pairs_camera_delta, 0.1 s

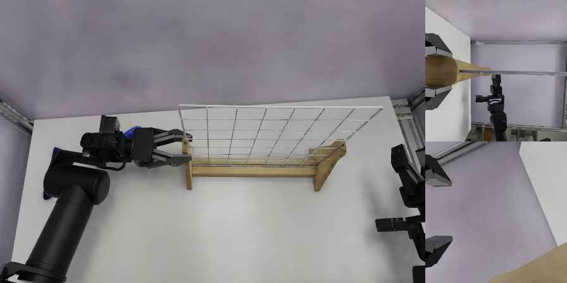R 432 18 653, -9 -92 38, -93 -7 -37, 70. L -61 15 695, 100 0 0, 0 93 -37, 40. Camera 816, 0 -37 -93

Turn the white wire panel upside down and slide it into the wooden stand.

R: position x=-24 y=+0 z=-1 rotation rx=+0.2 ry=+0.6 rz=-0.5 grip=-1 | L: position x=+15 y=-28 z=+7 rotation rx=+0.5 ry=-0.6 rz=-2.1 grip=-40
